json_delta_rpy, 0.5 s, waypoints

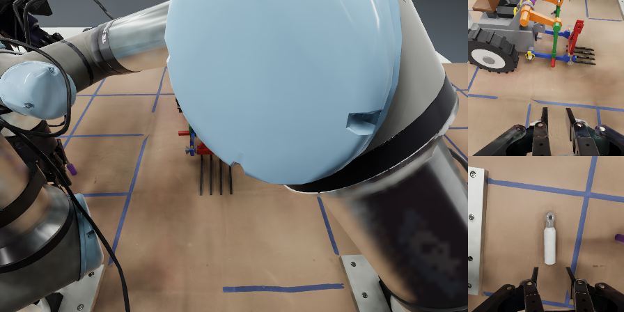R 267 351 89, -5 -1 -100, 99 15 -5, 38. L 478 323 251, 3 -62 -79, -100 -9 3, 25. Camera -127 -1 562, 71 -5 -70, -5 -100 1

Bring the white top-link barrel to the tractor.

{"right": {"position": {"x": -2.0, "y": 2.4, "z": -5.2}, "rotation": {"roll": -0.2, "pitch": 0.2, "yaw": 0.1}}, "left": {"position": {"x": 0.0, "y": -0.1, "z": 0.3}}}
